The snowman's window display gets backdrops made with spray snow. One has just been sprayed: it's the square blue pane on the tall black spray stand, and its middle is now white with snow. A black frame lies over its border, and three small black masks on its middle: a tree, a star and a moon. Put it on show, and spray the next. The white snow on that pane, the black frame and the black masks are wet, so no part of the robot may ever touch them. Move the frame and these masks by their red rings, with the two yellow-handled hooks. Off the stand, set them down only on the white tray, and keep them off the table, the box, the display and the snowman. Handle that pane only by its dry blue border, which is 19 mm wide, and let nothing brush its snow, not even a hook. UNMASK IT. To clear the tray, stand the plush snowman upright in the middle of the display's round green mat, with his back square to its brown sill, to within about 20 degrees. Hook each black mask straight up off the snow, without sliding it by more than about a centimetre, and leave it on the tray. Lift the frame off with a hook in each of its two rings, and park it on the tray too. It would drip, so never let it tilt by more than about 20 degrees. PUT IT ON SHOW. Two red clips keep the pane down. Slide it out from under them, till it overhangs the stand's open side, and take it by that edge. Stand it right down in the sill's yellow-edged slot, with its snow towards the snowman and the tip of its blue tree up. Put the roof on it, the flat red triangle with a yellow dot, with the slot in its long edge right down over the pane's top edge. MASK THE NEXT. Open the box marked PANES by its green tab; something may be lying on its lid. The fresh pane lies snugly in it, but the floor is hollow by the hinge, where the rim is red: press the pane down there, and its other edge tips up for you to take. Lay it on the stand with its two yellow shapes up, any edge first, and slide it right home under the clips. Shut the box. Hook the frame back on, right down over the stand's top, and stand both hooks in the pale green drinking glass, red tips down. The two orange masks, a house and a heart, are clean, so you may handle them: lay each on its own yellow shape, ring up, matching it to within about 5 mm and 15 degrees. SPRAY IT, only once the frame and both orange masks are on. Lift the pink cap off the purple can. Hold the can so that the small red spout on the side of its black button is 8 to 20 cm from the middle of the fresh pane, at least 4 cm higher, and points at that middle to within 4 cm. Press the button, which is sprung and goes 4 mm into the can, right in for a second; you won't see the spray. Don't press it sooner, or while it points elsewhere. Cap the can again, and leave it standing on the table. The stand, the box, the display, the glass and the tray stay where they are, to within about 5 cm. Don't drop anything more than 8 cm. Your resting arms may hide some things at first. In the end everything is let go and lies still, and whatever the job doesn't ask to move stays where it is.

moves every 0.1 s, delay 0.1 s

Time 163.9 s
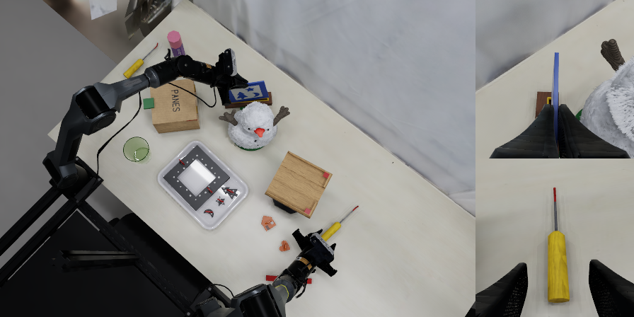C576 R569803266561557555567499426050 L509777380579560507509500400004

L495508504
L496508504
L496508504
L496508504
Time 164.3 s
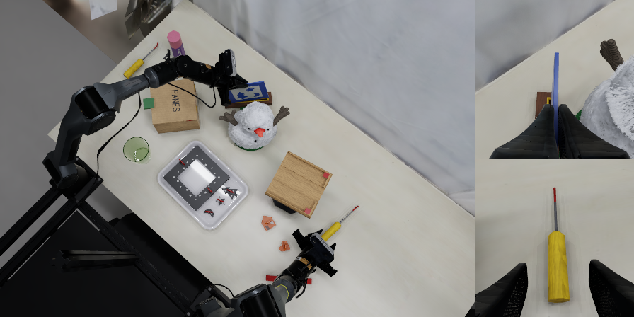C576 R569803266561557555567499426050 L509777380580560508510500400004

L496509504
L497508503
L497508503
L497507503
L497507503
L497507502
L498506502
L498506502
L500503501
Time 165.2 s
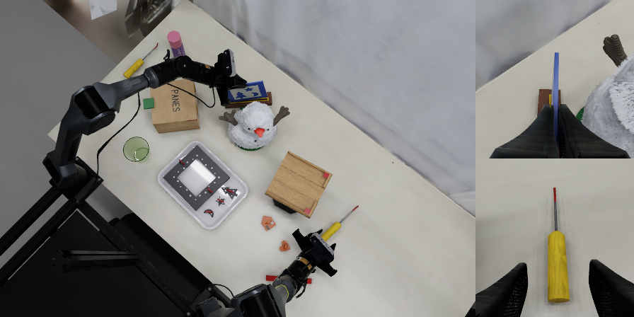C576 R569803266561557555567499426050 L508780381578562508510501400004

L502495500
L502495500
L502495500
L502496500
L501496500
L501496500
L501496500
L501496500
L501496500
L501497500
L501497500
L501497500
L502498499500499501497
L504499499500500502497
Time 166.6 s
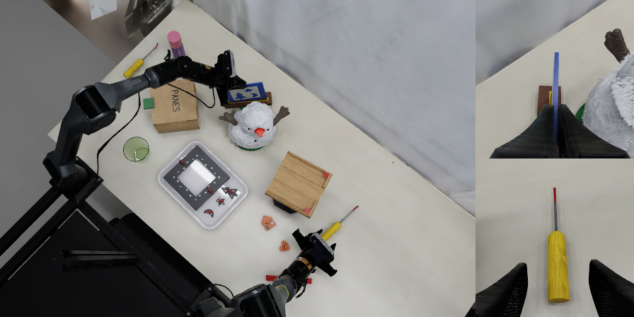C576 R569803266561557555567499426050 L508780381578562508510500400004

L505501499500500503497
L505503499500501504497
L504504499500501504497
L504504499500500504497
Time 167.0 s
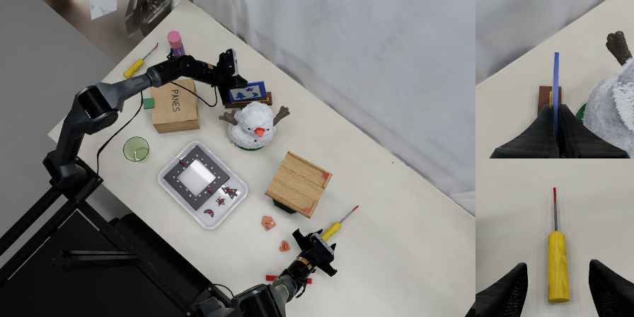C576 R569803266561557555567499426050 L509780381576564508510500401004

L505504499500500504497
L505505499500500504497
L504505499501501504497
L504506498501501504497
